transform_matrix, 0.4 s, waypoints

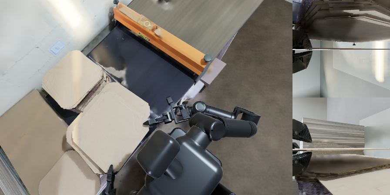R 261 -52 313, 55 84 0, 0 1 -100, 22. L 247 262 306, 63 -78 0, 1 0 100, 4. Camera 75 -52 1259, 30 -13 -95, -74 -66 -14
right matrix: 0.836 0.001 0.548 0.261 -0.548 0.005 0.836 -0.052 -0.002 -1.000 0.005 0.313; gripper: 0.022
left matrix: 0.778 0.007 0.629 0.247 0.629 0.001 -0.778 0.262 -0.006 1.000 -0.003 0.306; gripper: 0.004

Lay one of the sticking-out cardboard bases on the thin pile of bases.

right matrix: 0.837 -0.001 0.547 0.238 -0.547 0.004 0.837 -0.111 -0.003 -1.000 0.003 0.300; gripper: 0.040
left matrix: 0.590 0.005 0.808 0.232 0.808 0.003 -0.590 0.292 -0.005 1.000 -0.002 0.307; gripper: 0.000
